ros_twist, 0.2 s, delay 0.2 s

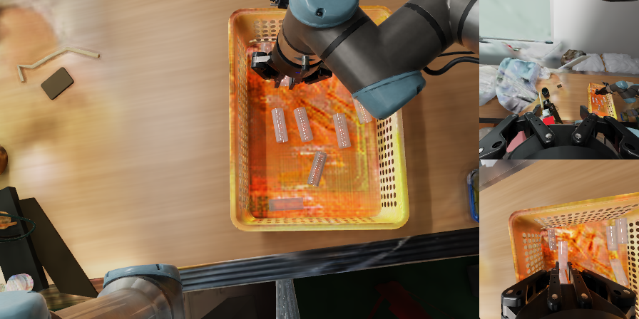R 489 119 71, 1 21 -98, -24 -95 -20, 21. L 258 619 707, 47 -4 -88, 0 -100 4, 88. Camera 220 114 906, 17 12 -98, -14 -98 -15

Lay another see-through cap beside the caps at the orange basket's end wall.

right_twist: {linear: {x: 0.000, y: 0.000, z: 0.000}, angular: {x: 0.01, y: -0.01, z: -0.02}}
right_gripper: {position: 0.000}
left_twist: {linear: {x: 0.000, y: 0.000, z: 0.000}, angular: {x: 0.00, y: 0.00, z: 0.00}}
left_gripper: {position: 0.088}
